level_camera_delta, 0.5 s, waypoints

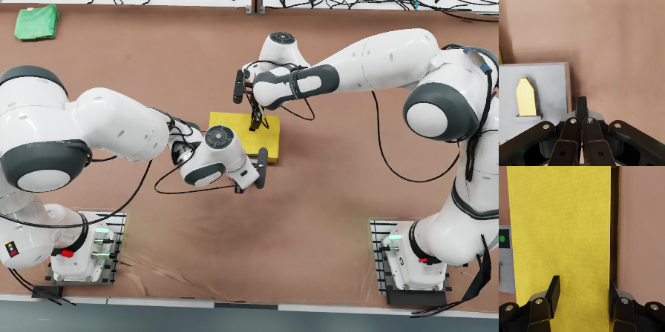R 6 1014 537, -22 95 -22, 8 24 97, 50. L -20 1061 335, 18 98 -2, -14 0 -99, 0. Camera 1094, -1 94 35, 100 1 0

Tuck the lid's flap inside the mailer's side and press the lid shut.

R523488513493503497499 L501501500
